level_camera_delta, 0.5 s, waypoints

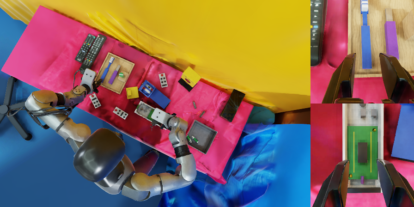R 28 1059 74, -42 88 22, 49 2 87, 32. L -278 1068 271, 34 71 62, 89 -2 -46, 29. Camera 1131, 0 99 14, 100 0 0

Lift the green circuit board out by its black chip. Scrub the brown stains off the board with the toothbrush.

R497507502500500501499 L499509500500500500499
